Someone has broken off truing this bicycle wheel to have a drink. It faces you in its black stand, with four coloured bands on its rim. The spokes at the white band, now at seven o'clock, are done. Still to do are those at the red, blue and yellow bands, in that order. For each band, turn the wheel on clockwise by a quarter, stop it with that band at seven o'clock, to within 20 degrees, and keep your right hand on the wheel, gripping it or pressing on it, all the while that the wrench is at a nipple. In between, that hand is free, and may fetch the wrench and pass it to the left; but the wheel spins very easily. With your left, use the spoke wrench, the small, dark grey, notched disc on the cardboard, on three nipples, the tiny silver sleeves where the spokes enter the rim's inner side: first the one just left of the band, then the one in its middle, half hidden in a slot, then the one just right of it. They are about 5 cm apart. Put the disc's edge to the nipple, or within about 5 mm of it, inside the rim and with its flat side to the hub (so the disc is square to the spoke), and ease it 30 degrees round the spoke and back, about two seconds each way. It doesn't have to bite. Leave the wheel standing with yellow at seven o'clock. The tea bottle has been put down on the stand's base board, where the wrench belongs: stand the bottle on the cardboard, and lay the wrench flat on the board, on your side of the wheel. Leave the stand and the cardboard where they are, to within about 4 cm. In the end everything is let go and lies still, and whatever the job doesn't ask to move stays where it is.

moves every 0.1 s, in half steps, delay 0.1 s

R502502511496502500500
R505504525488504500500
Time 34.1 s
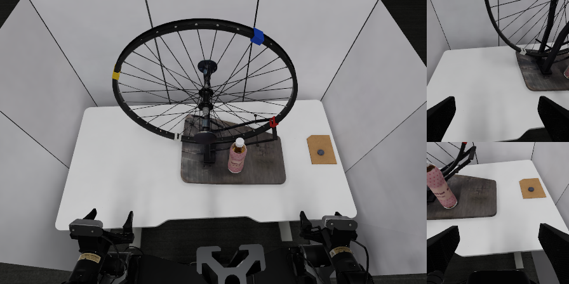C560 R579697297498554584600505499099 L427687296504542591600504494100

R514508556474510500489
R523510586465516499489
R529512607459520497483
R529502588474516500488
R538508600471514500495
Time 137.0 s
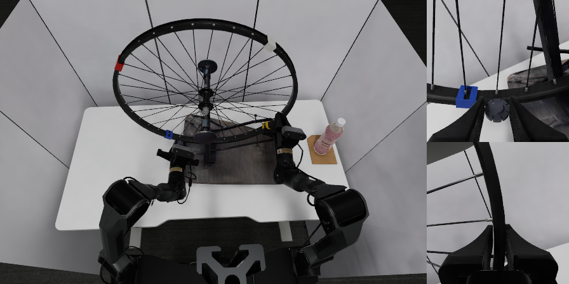C560 R559687384501488599595533503013 L467722374498521598590543493028

R499494502 L498502496
R499494502 L495504497
R499494502 L495504497
R498494503 L495504497
R499494502 L497502498
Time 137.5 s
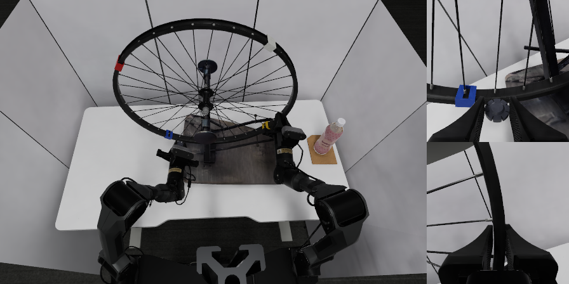C560 R559687384501488599595533503013 L467723373500522598590543491028

R499494502
R498494503
R499494502
R499494502
R499494502
R499494502
R499496502 L492494497500500504490
R500500500 L485488497499500509490
R500500500500500500525 L467478496500500519490
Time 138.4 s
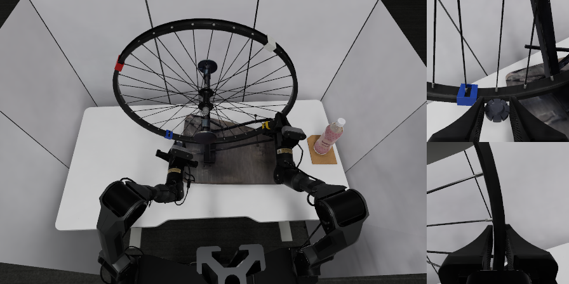C560 R559687384501488599595533503013 L466722373500522598590543491028

R500500500500500500525 L453470491497500527490
R499500490499500497514 L443466489496502533490
R500504478 L438462489495502537490
R499510457 L438464489495502537490
R502512437 L443464489496502536490
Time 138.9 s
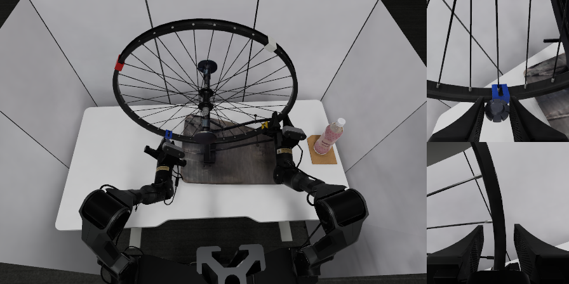C560 R559688383501489599594535504037 L453713371495522597579560491028

R500498433504500491500 L458476492496502528490
R498482437507500485500 L473484494496502521490
R490456453509498475500 L488496497496502514490
R483438463511496464500 L497502498497502508490
R471416472513492454500 L500504500
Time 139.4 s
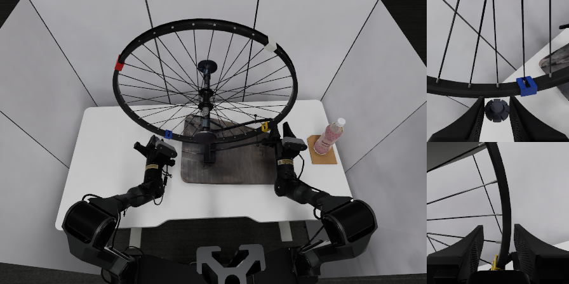C560 R557682373497484599596527507037 L447708370492521597571570490028

R457404475514488445500 L500504500
R440382478517484437500 L502504501
R432370480520482432500 L503504499
R428362480522482429500 L503504499
R426360479523484424500 L503504499
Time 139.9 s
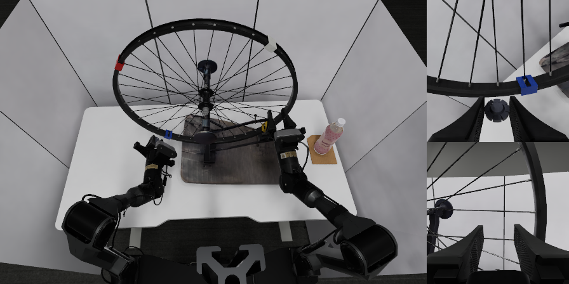C560 R546658370479476595598489519037 L447709370492522597570571490028

R430360479524488422500
R433362478524490422500
R441366481525496424500
R448370481527498425500
R454376487528504423500
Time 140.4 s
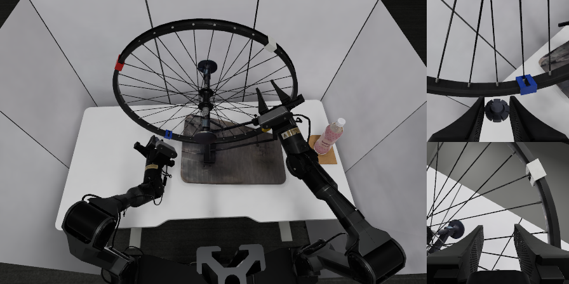C560 R532626367459475588578441520037 L447709370492522597570571490028

R456388495527506425500
R455404507527512425500
R456414517528514427500
R464440519522514443500
R472462518519512455500
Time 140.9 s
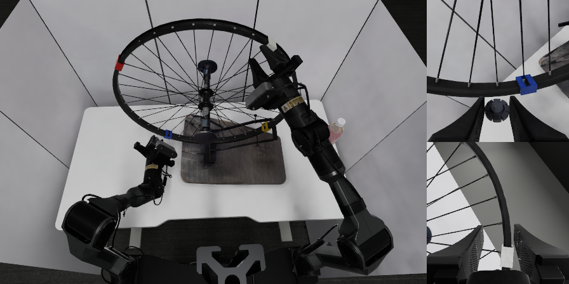C560 R524604368452478585548412503037 L447709370492522597570571490028

R484486511510508473500
R491498506505504484500
R497504501501502491500
R500504500502502494500
R500504500
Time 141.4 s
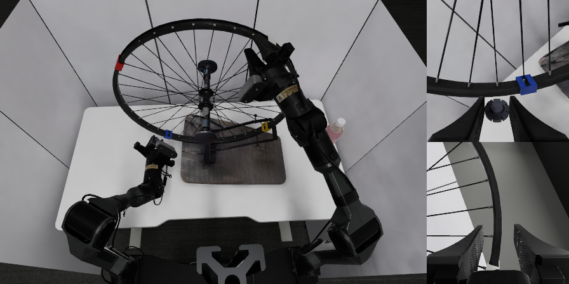C560 R521600371452479585535406497037 L447709370492522597570571490028

hold
hold
hold
hold
hold
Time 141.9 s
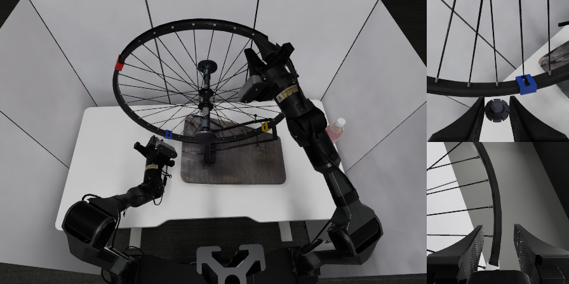C560 R521601371453479586534406496037 L447709370492522597570571489028

hold
hold
R497502508
R495500516498500499500
R488496530497500501500
R483490541496500502500
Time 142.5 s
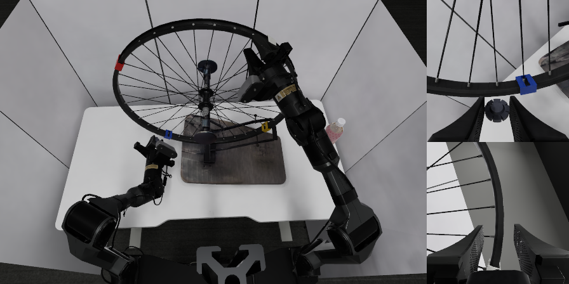C560 R520601373452481586532405496037 L447709370492522597570571489028

R482488543
R483488541
R491490530
R496490521
R501490510501500503495
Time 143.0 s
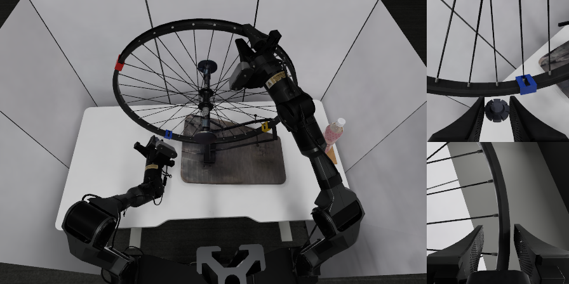C560 R516600380452482586531405498037 L447709370492522597570571489028

R504490505501500503495
R503492502500500504491
R505494503500500504491
R505494503500500504491
R503494502500500504491
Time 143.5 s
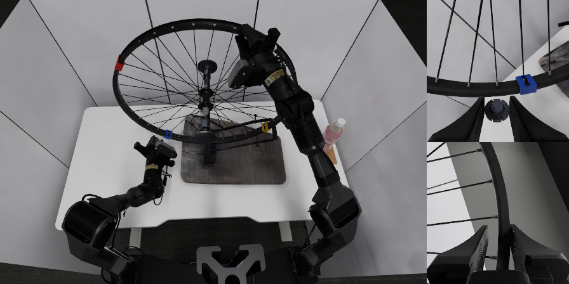C560 R516600381452482586532405497023 L447709370492522597570571489028

R503496502499500502491
R502500501499500502491
R502502501499500502492
R499504502497500501494
R499504502498500499495
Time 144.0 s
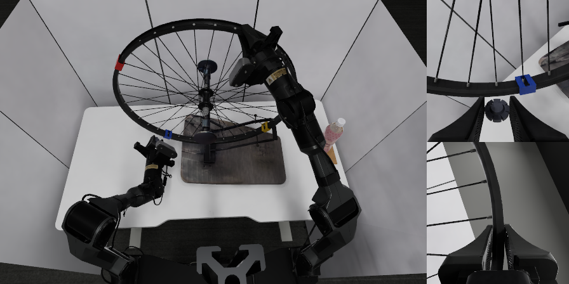C560 R517599381453481586533406497013 L447709370492522597570571489028

R499504502500500500495
R506506502499500502505
R513508501498502506500
R531516503496502514500
R546522503494502520500
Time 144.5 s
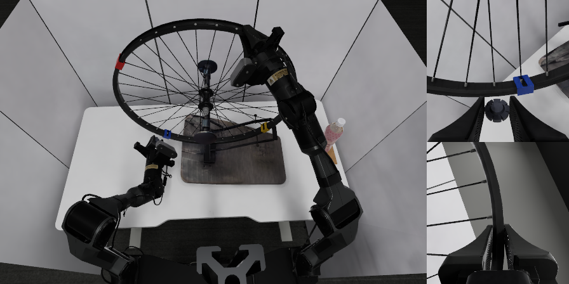C560 R519599381454480587536407498013 L447709370492522597570571489028

R563534505493504529500
R579544506491506537500
R591560506490506546500
R598570506489508550500
R600582507489508555500
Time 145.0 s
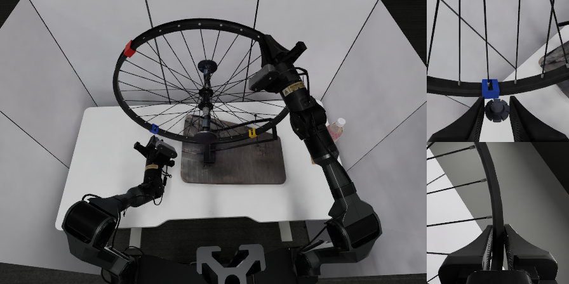C560 R535608381464474589559419500013 L447709370492522597570571489028

R596590509489508555500
R589598510488508556500
R582604510488506556500
R573614512485506557500
R566620512485504557500
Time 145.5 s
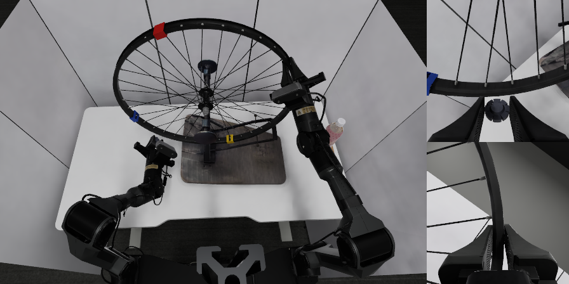C560 R552627381480469593584446501013 L447709370492522597570571489028

R556626512484502559500
R549632512483502560500
R536636514481500559500
R527638513481498559500
R515638514481496559500
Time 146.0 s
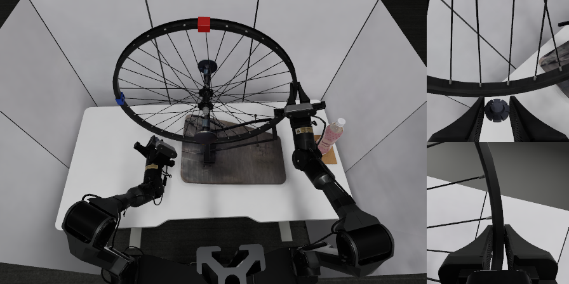C560 R561649382492472596597478502013 L447709370492522597570571489028

R505642515483496560500
R493634515483496556500
R487624513484494554500
R482602513485494545500
R479582510491494537500
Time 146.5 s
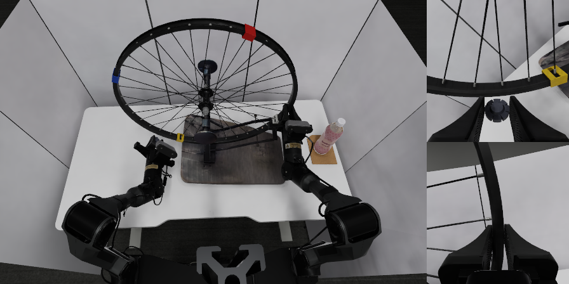C560 R562676383500482598599516503013 L447709370492522597570571489028

R483554508494496525500
R486534507496498517500
R491514506499498509500
R496504507
R497498505
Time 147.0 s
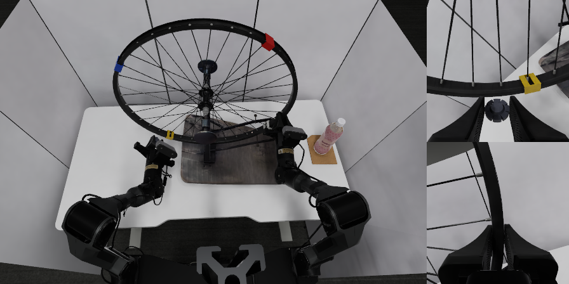C560 R559686383500487599595531504013 L447709370492522597570571489028

R497496505
R498496506
R498496506
R498496506
R497496505
R497496505
R497496505
R498496506
R498496506
R498496506
R497496505 L502502508503496499490
R497496505 L503504514506492499490
R498496506 L507502533516484498490
R498496506 L512498548525476495490
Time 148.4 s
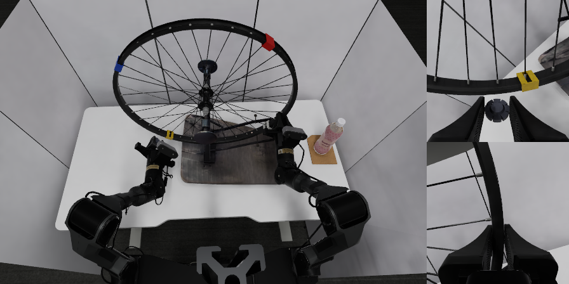C560 R559686383500487599595531504013 L447711371490522597569572491028

R497496505 L511494550526476493490
R497496505 L508492543524478492490
R498496506 L503490528518486495490
R498496506 L503488518512492496490
R497496505 L503486514507498497490
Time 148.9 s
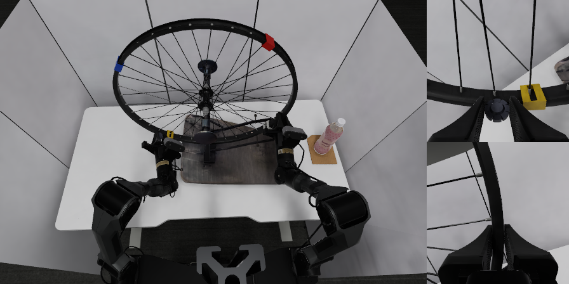C560 R559686383500487599595531504013 L448714378477511597570571509028

R498496506 L503486514503502495490
R498496506 L503486514500506496490
R498496506 L501486513496508495490
R498496506 L500486514491514496490
R497496505 L500488512487516499490
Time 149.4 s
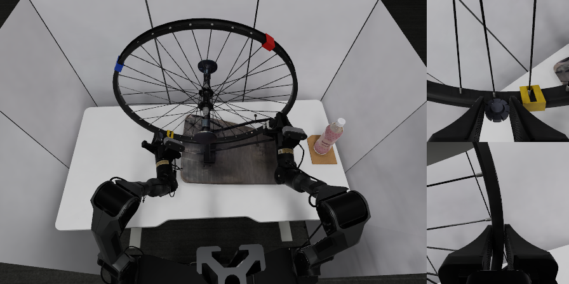C560 R559686383500487599595531504013 L448713379480514597571570505028

R497496505 L498488511486518500490
R498496506 L498488506484518502490
R498496506 L498490503484520502490
R498496506 L500490500483520501490
R498494506 L500490500483520501490
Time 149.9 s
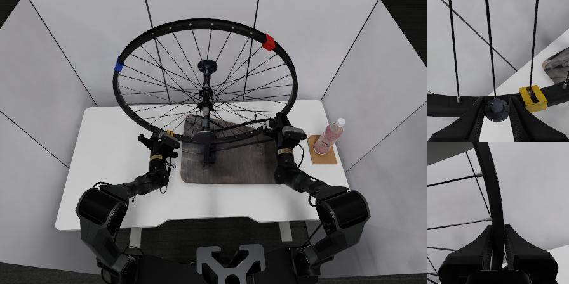C560 R559686383500487599595531504013 L448712380491524597571570489028

R498494506 L500492500483520501490
R498494506 L499490502484520502490
R498494506 L501490503483520501490
R498494506 L500488504483518501490
R498496506 L498488503483516501490
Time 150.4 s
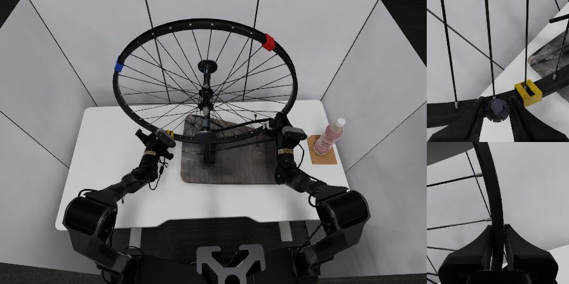C560 R559686383500487599595531504013 L447712380504536593567568470028

R498494506 L498486503486514500490
R498494506 L498486503487512499490
R498494506 L498486503491508499490
R498494506 L498486503494504498490
R498494506 L498486503501500498490
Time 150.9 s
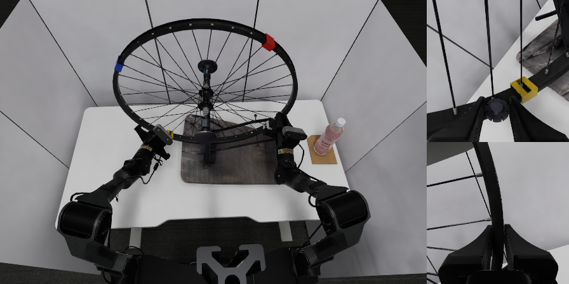C560 R559686383500487599595531504013 L447712380513547587562565456028

R498496506 L498486503
R498494506 L499488502509494497490
R498494506 L499488502512492496490
R498494506 L497490501517488496490
R498494506 L500494500518486497490
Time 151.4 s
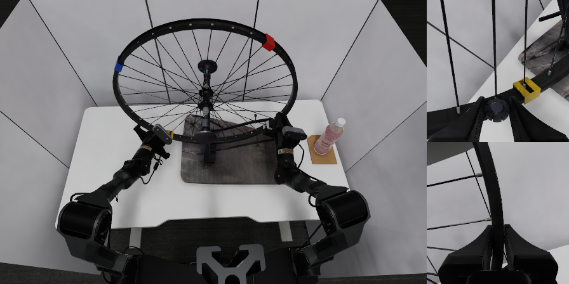C560 R559686383500487599595531504013 L447711380511544589565565460028

R498494506 L504496500520482499490
R498494506 L504500500520482499490
R498494506 L503502499520480499490
R498494506 L501500498520480499490
R498494506 L503500499521480501490
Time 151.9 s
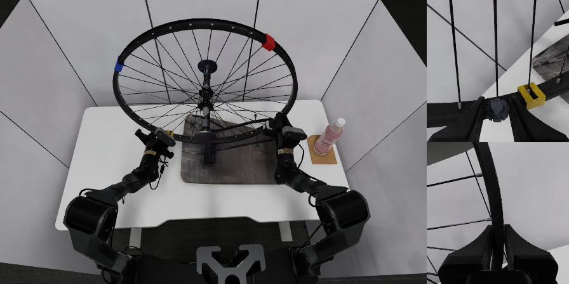C560 R559686383500487599595531504013 L447711380500532595570568477028

R498494506 L501500498521480501490
R498496506 L501500498521480501490
R498494506 L501500498519480500490
R498494506 L501500498519482500490
R498494506 L503498499520482499490
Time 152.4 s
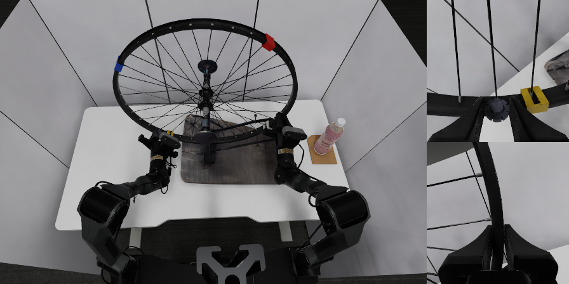C560 R559686383500487599595531504013 L448712380487520597571570495028

R498494506 L503496499518484497490
R498494506 L502496501516484498490
R498494506 L502494501511488498490
R498494506 L502494501508490498490
R498494506 L502494497507494497490
